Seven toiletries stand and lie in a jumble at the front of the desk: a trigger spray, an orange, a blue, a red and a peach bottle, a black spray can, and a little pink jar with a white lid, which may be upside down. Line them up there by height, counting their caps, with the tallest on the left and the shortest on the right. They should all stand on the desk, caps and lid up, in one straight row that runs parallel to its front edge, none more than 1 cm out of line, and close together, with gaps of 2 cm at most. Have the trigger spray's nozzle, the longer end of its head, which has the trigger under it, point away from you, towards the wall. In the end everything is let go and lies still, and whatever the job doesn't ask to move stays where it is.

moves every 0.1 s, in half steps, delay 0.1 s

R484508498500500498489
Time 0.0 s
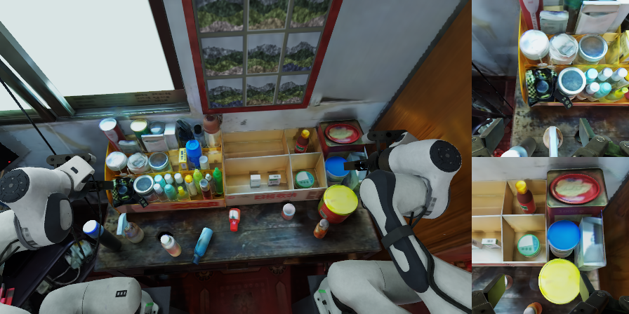C556 R605696371495588547600502508088e598650220 L385700353498589545600499507088e411651205

R468516495500502498489
R442530494503502496490
R420538493505504495500
R430528492507504497500
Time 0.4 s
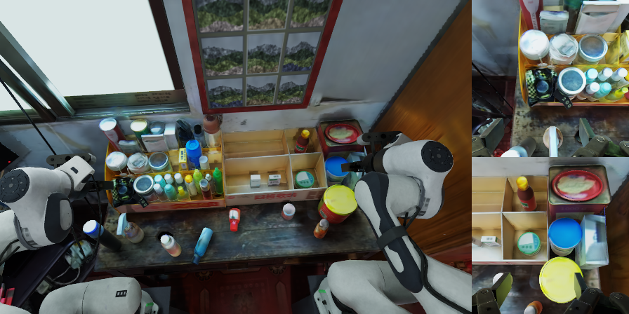C556 R601700370498589546600499508077e597650220 L385700353498589545600499507088e411651205

R427528488508506497500
R423528485511506495500
R418530482513508496500
R412534481513508494500
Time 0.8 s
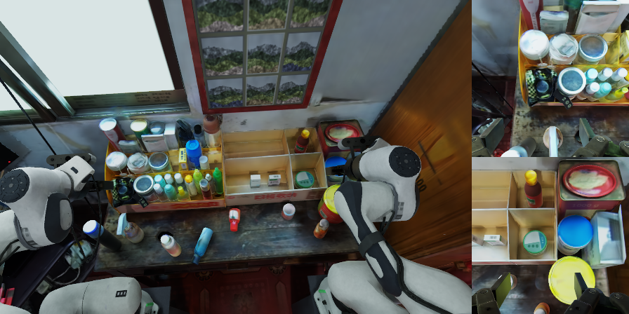C556 R592705370501589546600495506077e597650219 L385700353498589545600499507088e411651205

R410536479515508494500
R412536479515508494500
R436524483513506496500
R438526483513506496500
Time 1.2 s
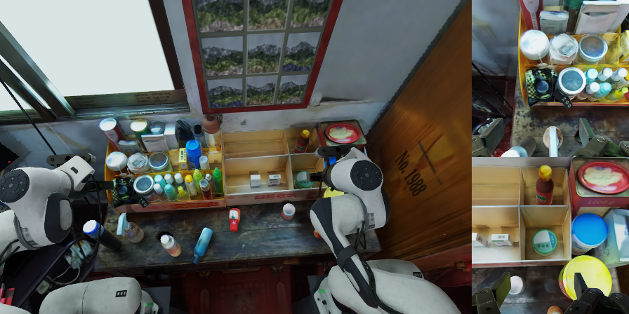C556 R577712368508587549599489503077e597652218 L385700353498589545600499507088e411651205

R434526484513508496500
R421532485513508496500
R437528489511506495500
R433532490508506497500
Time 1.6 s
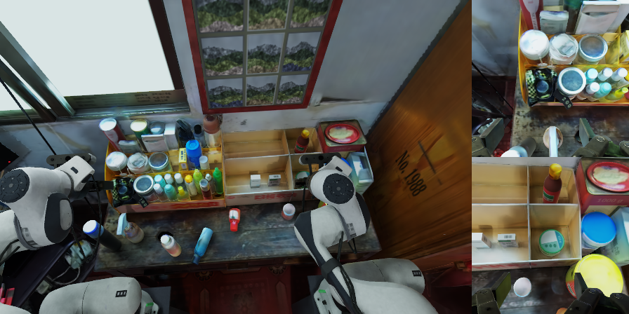C556 R567716366514584553599484499077e596653217 L385700353498589545600499507088e411651205

R426538492506506499500
R414546492506506499500
R426538494
R420538493502502500500
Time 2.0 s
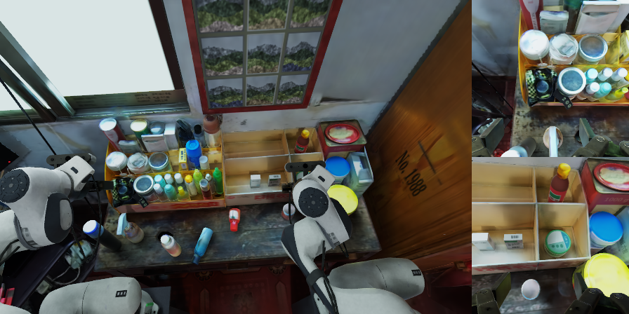C556 R560720365518581556598481496077e594653217 L385700353498589545600499507088e411651205

R414536494
R402542492500502502500
R420534495e457474530
R420536497e451474533
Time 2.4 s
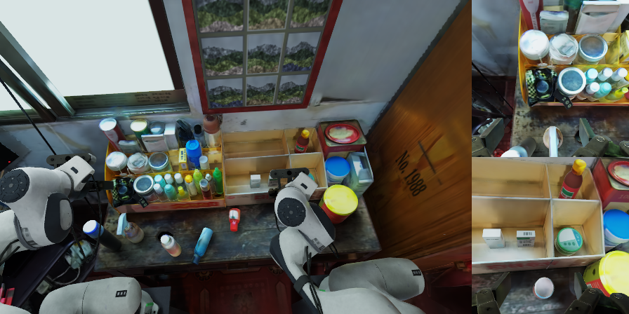C556 R548727363519580557598479496077e589649221 L385700353498589545600499507088e411651205

R419536501499504504500
R411540500499504506500
R425534499497504506500
R422536497497504506500
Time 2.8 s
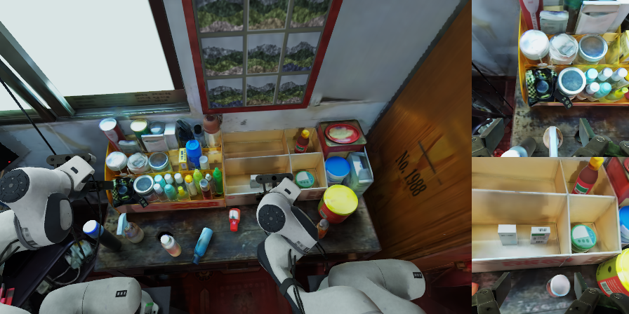C556 R539731362520579558598478496077e584647224 L385700353498589545600499507088e411651205

R418538496497504506500
R408544495497502506500
R426536496497502506500
R426538496497502506500
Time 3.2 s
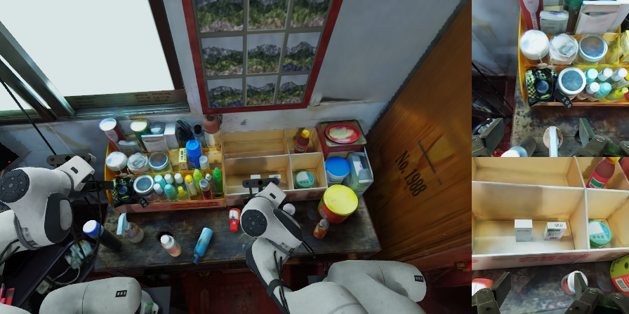C556 R528737361520579558598478496077e577645228 L385700353498589545600499507088e411651205

R422542495497504506500
R412548492497504506500
R428538494497502506500
R430542494499502506500
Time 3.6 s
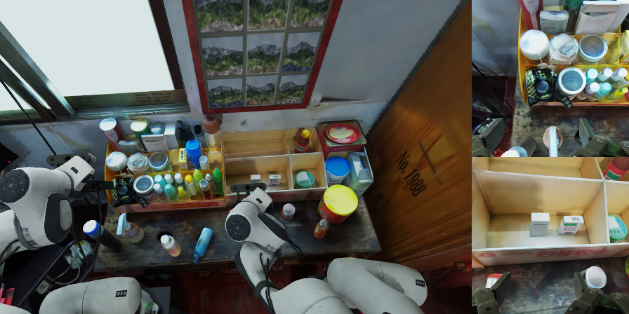C556 R518743359520580557598478495077e570644233 L385700353498589545600499507088e411651205

R430546492499502506500
R423556487499502506500
R437544489
R441548488
